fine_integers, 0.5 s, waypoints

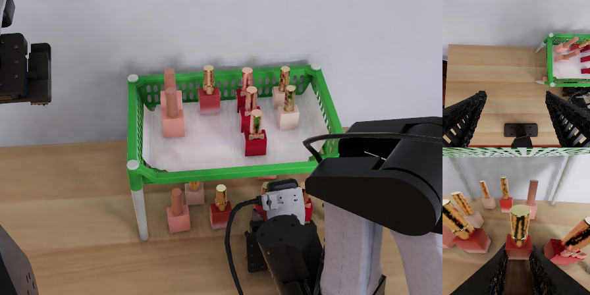R 303 -50 22, 94 12 -32, 13 -99 0, 31. L 283 273 300, 47 -1 -88, 1 -100 2, 94. Camera -250 64 742, 70 -6 -71, -8 -100 0
30288,-4967,2185,-24829,-1552,-17898,3130,28297,27329,29994,30278,229,7647,9400

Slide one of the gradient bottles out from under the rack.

24085,-7491,2815,-25722,-39,-18725,2518,28292,27326,29997,30277,228,7647,9400
